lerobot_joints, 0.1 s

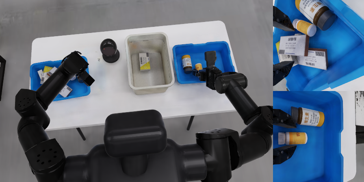R joints -23 -54 38 -82 -71 35 -16, 515 -405 39, 57 0 -82, 0 -100 -1, 47. L joints -58 33 -76 -61 -57 -3 -81, 547 358 80, 14 54 -83, -78 58 25, 76. Camera -43 -14 1296, 35 -2 -94, -10 -100 -2
{"right_j1.pos": -22.5, "right_j2.pos": -54.1, "right_j3.pos": 37.7, "right_j4.pos": -81.8, "right_j5.pos": -71.4, "right_j6.pos": 35.3, "right_j7.pos": -16.2, "right_grip.pos": 45, "left_j1.pos": -58.0, "left_j2.pos": 32.7, "left_j3.pos": -76.4, "left_j4.pos": -61.2, "left_j5.pos": -56.7, "left_j6.pos": -2.5, "left_j7.pos": -81.2, "left_grip.pos": 73}

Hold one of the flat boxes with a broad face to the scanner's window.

{"right_j1.pos": -24.2, "right_j2.pos": -59.0, "right_j3.pos": 34.2, "right_j4.pos": -89.0, "right_j5.pos": -78.1, "right_j6.pos": 41.8, "right_j7.pos": -20.6, "right_grip.pos": 45, "left_j1.pos": -57.3, "left_j2.pos": 30.8, "left_j3.pos": -77.3, "left_j4.pos": -55.1, "left_j5.pos": -57.0, "left_j6.pos": -3.6, "left_j7.pos": -76.9, "left_grip.pos": 73}
